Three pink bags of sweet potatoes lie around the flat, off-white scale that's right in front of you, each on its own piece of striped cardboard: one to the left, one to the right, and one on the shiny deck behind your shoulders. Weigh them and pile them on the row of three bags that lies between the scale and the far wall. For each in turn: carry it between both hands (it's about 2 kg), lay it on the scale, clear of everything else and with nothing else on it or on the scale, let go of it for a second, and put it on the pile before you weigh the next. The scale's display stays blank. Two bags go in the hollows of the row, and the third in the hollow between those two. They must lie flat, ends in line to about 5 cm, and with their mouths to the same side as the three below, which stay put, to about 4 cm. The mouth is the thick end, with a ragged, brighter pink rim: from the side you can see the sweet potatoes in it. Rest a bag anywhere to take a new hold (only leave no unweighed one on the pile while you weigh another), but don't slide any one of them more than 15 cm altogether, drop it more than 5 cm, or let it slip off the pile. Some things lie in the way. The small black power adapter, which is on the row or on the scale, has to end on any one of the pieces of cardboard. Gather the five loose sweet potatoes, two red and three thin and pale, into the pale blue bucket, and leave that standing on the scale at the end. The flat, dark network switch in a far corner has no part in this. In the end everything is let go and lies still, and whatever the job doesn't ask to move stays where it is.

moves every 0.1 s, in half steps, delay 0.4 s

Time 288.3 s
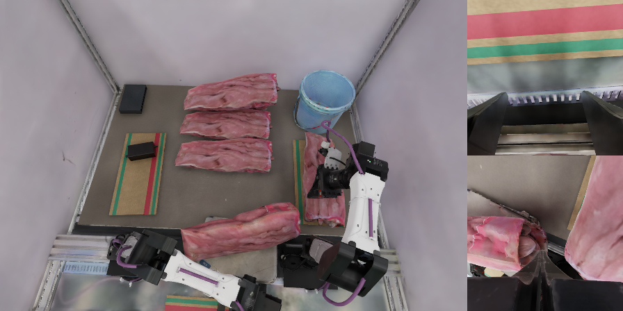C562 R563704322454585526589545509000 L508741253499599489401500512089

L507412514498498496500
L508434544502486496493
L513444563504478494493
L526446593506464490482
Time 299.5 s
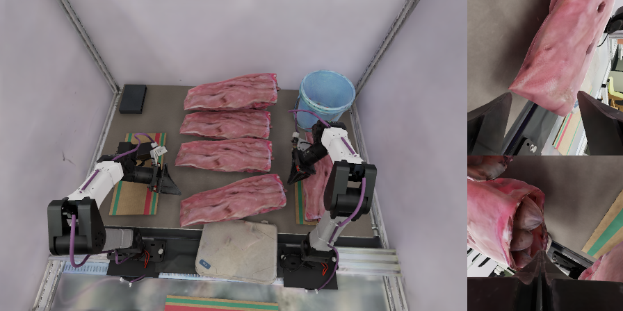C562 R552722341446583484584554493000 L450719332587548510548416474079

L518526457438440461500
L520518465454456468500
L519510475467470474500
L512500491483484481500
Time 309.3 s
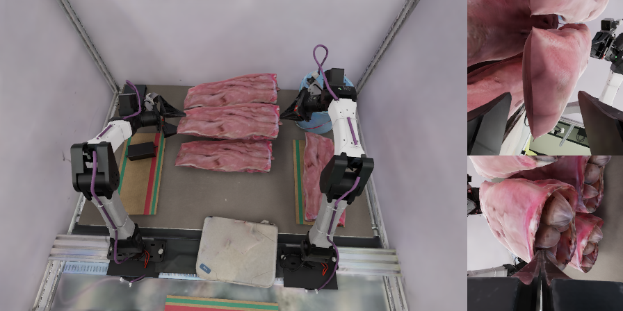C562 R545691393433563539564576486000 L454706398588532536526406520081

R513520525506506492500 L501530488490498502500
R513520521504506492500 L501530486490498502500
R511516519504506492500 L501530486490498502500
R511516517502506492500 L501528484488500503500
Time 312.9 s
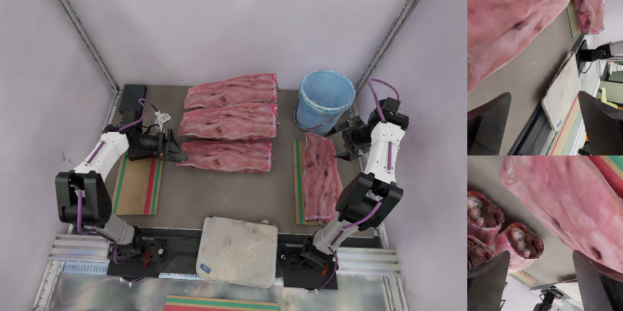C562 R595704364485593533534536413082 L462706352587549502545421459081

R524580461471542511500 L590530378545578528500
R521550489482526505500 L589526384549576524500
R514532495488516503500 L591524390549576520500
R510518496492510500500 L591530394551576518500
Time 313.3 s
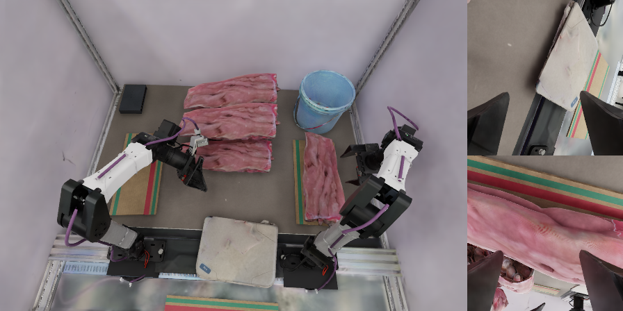C562 R604718347487598514499514401091 L480710329575561475529435429086

R508514494494506498500 L589534392551576516500
R508512492494506498500 L585536392551574514500
R506512492494506498500 L583532392553574509500
R506512492494504498500 L583532394554576507505
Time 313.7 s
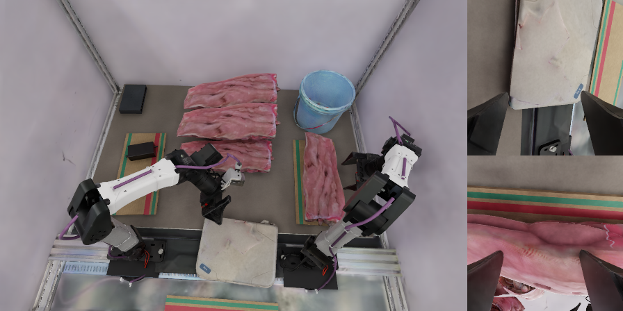C562 R605723347485598511491510401091 L494713308557571459502449414087

R504510494 L581532394556578503505
R502506496 L577536398558580501500
R500504498 L569538403560582499500
L560540415556578497500
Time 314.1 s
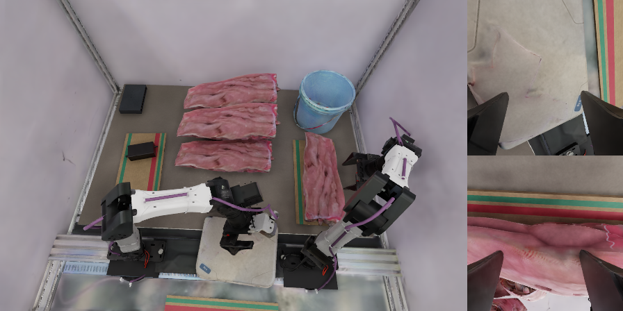C562 R606723346485598511489509401091 L508719285534583455466466412088

L553540427554576495500
L534532460544558498500
L523520487536544498500
L511506512526526499500
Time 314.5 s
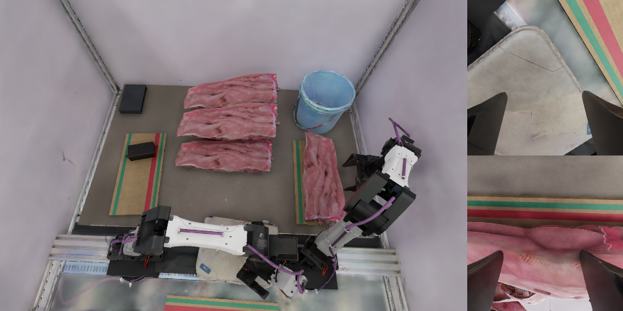C562 R606724346486599509488507401091 L522726263517592464431485429091

L505492524518514497500
L503488524514508497500
L503488520512504497500
L505486518510504498500
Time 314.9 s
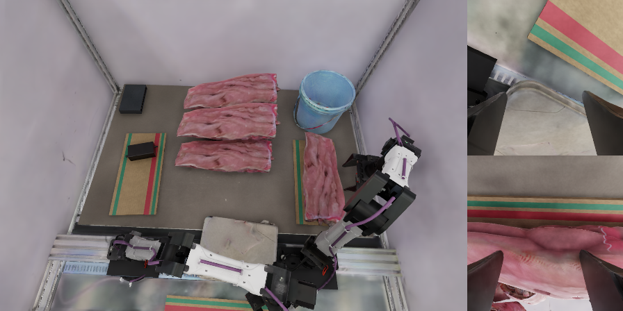C562 R606725346486599509488507401091 L528733251509596475413495451091

L505486518510502496500
L505490514508502496500
L502496510
L500498506
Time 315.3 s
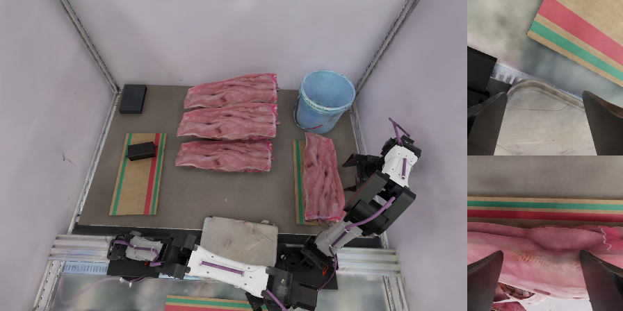C562 R606725346486599509488507401091 L528733252508597478411497454091

hold
hold
hold
hold
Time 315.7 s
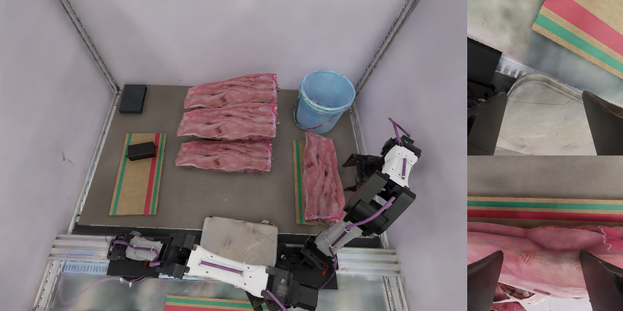C562 R606725346486599509488507401091 L529732254509598482411500455091

L506506496498500498500
L512516495496500494500
L508530496
L504542496498502496500
L500538496498502498500
L504528496496502496500
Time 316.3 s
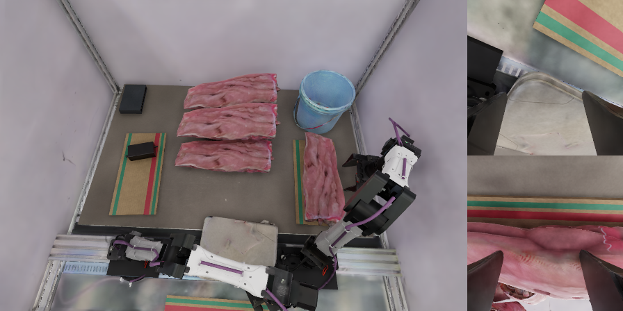C562 R606725346486599509488507401091 L529732254509598482411500455091

L508516496496500496500
L506508496
L506502496
L506502496
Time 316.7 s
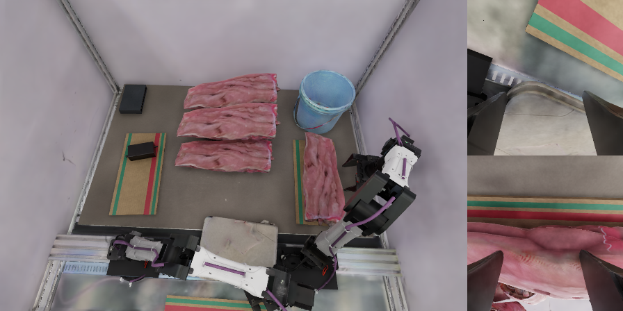C562 R606725346486599509488507401091 L528739254507598483410499456091

L506502496
L506502496
L504502496
L502502496
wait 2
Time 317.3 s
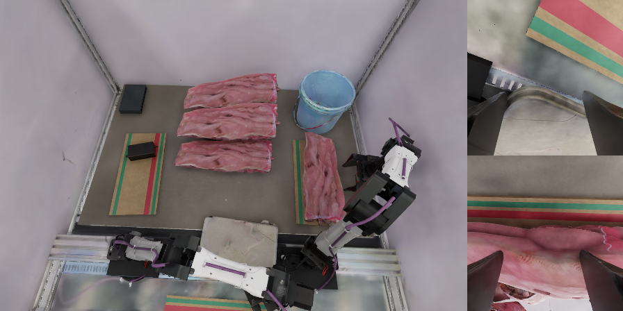C562 R606725346486599509488507401091 L528740254508598483410500456091

L496498504
L492498510
L491496516502500500500
L491490522504500500500
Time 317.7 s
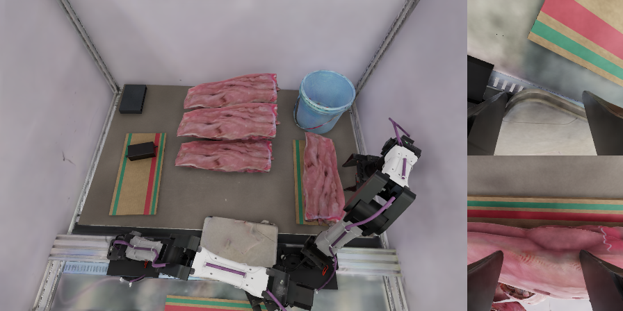C562 R606725346486599509488507401091 L529740254508598482410499456091

L485486527506498502500
L480486533510498506500
L480486533510496506500
L478486533512496507500
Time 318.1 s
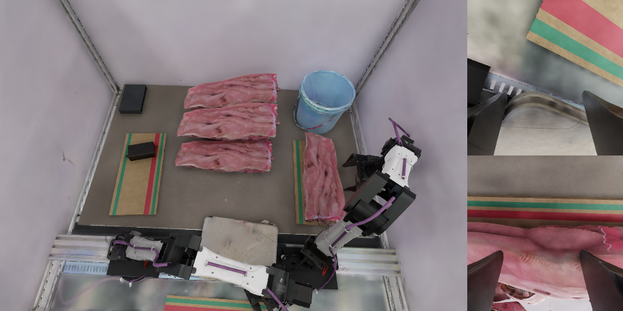C562 R606725346486599509488507401091 L528743255508598481410499456091

L474486539512496507500
L470486545512494507500
L466486552510492508500
L465486558510490508500
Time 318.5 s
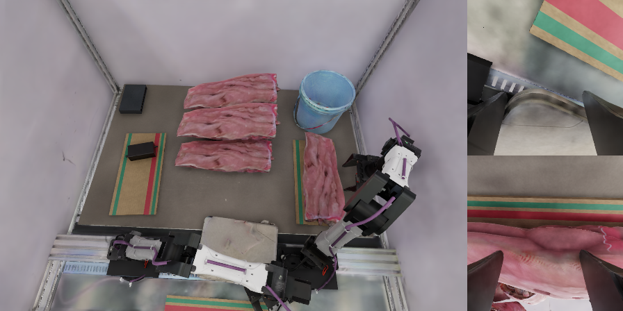C562 R606725346486599509488507401091 L528743256509598481410500456091

L467488558510490508500
L469488558510490508500
L471488553510490506500
L473490553510492506500
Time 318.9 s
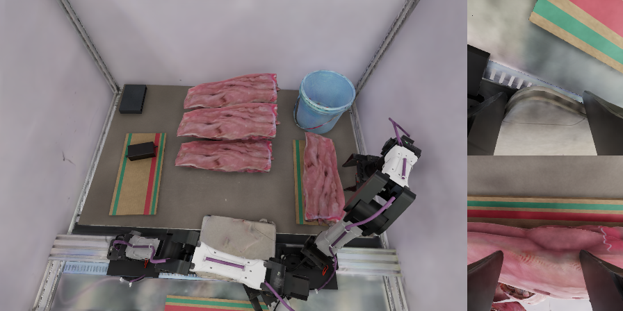C562 R606725346486599509488507401091 L527742259509598482411499455091

L471490553510492506500
L473490553510492506500
L471490553510492506500
L469492554510492506500
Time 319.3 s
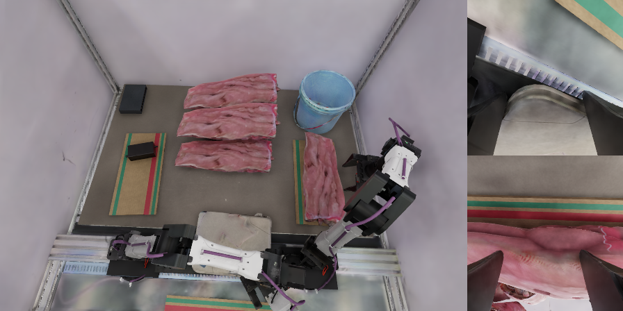C562 R606725346486599509488507401091 L524742265509598482413499451092

L469492556510492506500
L471492555510492506500
L473492553510492506500
L473492553512494505500
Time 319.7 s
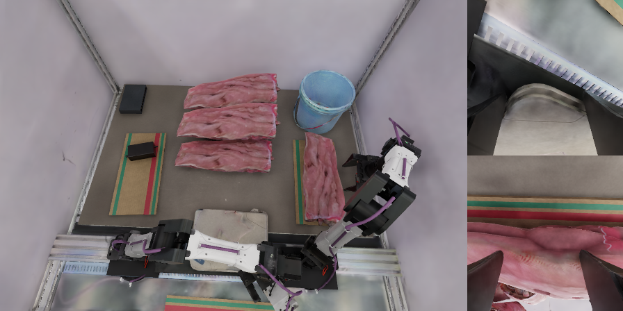C562 R606725346486599509488507401091 L523742269509598482414499449092

L476492543512496505500
L478492535512498505500
L485490521508500504500
L489490513506500502500
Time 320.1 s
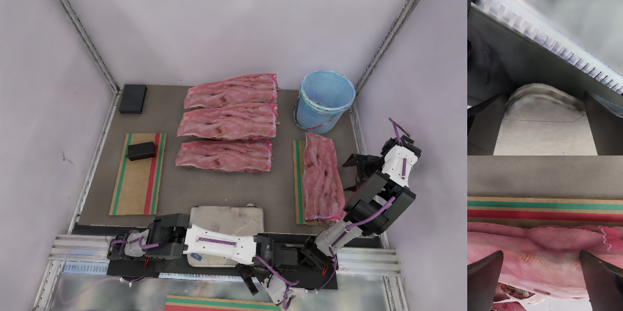C562 R606725346486599509488507401091 L521742274510598482416498445092

L494488504504502500500
L498488498502502498500
L503488486502504498500
L507488474502506498500
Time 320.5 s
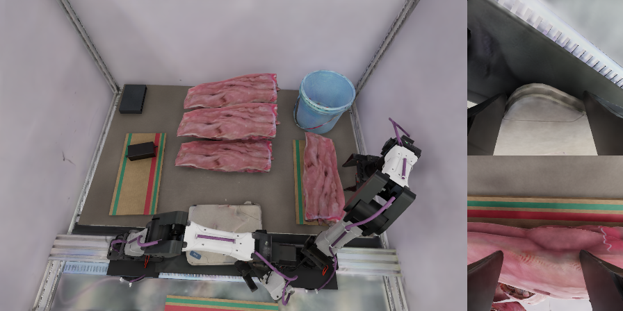C562 R606725346486599509488507401091 L520742275510598482417499444092

L507488476502506498500
L507486480
L507486486
L508486492
L508486492
L508486492
L506490494
L500496496
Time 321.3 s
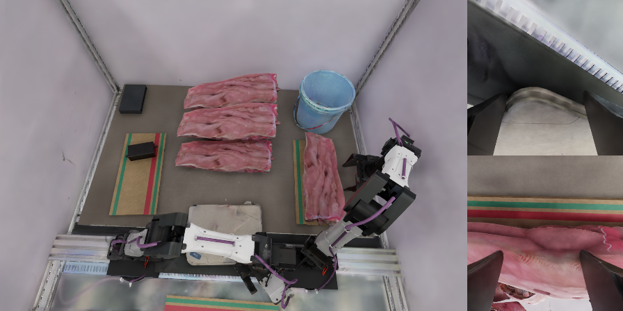C562 R606725346486599509488507401091 L520742274510598482416499446092

L496500500
L494502504
L498502504
L500502504
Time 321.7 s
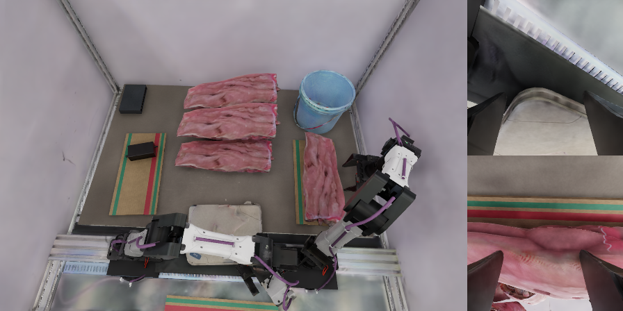C562 R606725346486599509488507401091 L522740272513597482416501447092

hold
hold
hold
hold
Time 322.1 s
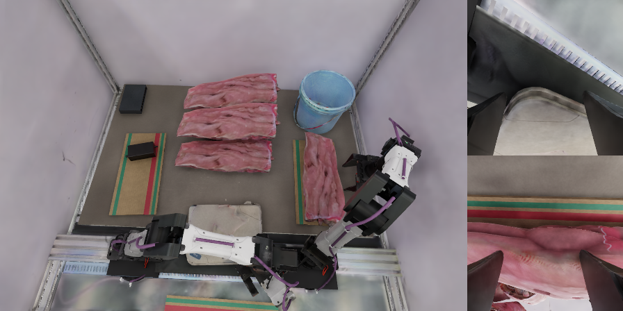C562 R606725346486599509488507401091 L522740272512598482415500447092

L495504516500498502500
L487504531502494502500
L484504539506494504500
L480506541508494506500
L478504537508496506500
L477504529508498506500
L476504533506500506500
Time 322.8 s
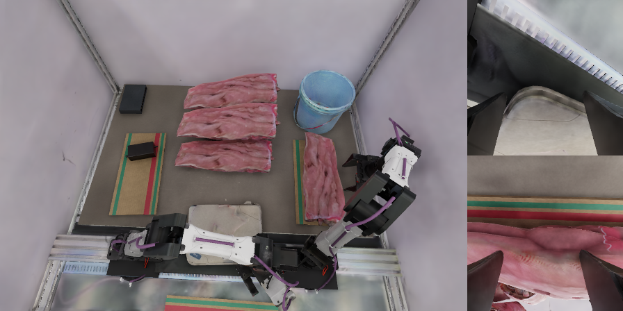C562 R606725346486599509488507401091 L522740274512598483416501446092

L474504541506500506500
L472504549506502506500
L471502557506502506500
L474500551506502506500
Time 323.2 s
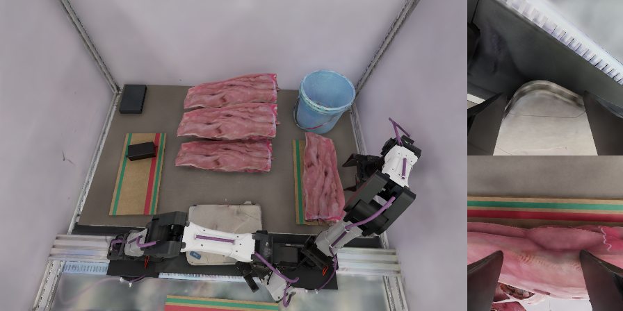C562 R606725346486599509488507401091 L522740276512598485417501445092

L476498541506504504500
L479498523504504502500
L483496511502506502500
L486496501498506500500
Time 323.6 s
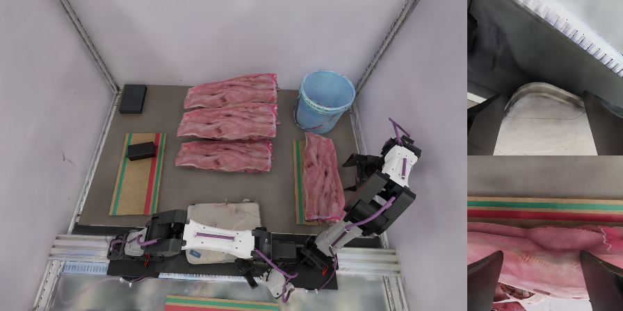C562 R606725346486599509488507401091 L521741279511598484417500444092

L490496494496506500500
L493494482
L497494470496504498500
L497494476
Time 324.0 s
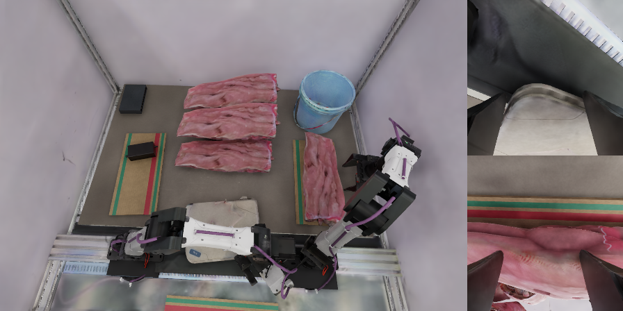C562 R606725346486599509488507401091 L520741280511598484417501445092

L497494480
L497494488
L496494494
L496494496
L496494496
